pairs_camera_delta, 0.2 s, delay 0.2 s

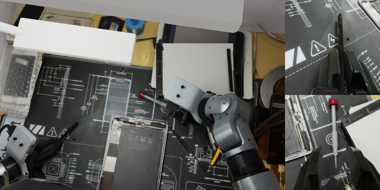R 77 27 794, -50 -2 87, 47 -85 25, 30. L -194 111 801, 65 -34 67, 72 56 -41, 7. Camera 819, 0 -27 -96

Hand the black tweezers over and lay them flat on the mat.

R: position x=-1 y=+2 z=+1 rotation rx=-0.3 ry=+0.1 rz=-0.6 grip=+1 | L: position x=-2 y=+3 z=+2 rotation rx=-0.7 ry=-0.1 rz=+0.1 grip=+19
